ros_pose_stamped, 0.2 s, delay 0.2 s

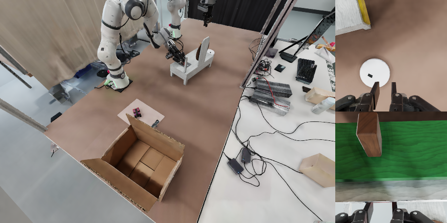R 431 -119 135, 86 -25 -45, 28 96 0, 33. L 429 339 288, -1 0 -100, -88 48 1, 22. Camera 853 -1111 864, -31 50 -81, 86 51 -2
right_pose: {position: {x: 0.4313, y: -0.1185, z: 0.1354}, orientation: {x: 0.118, y: 0.843, z: -0.073, w: 0.519}}
right_gripper: {position: 0.0334}
left_pose: {position: {x: 0.4291, y: 0.3392, z: 0.2882}, orientation: {x: 0.510, y: -0.860, z: -0.002, w: 0.004}}
left_gripper: {position: 0.0221}

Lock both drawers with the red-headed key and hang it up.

right_pose: {position: {x: 0.4309, y: -0.1187, z: 0.1538}, orientation: {x: 0.119, y: 0.845, z: -0.070, w: 0.516}}
right_gripper: {position: 0.0004}
left_pose: {position: {x: 0.4288, y: 0.3393, z: 0.2885}, orientation: {x: 0.510, y: -0.860, z: -0.002, w: 0.004}}
left_gripper: {position: 0.0217}
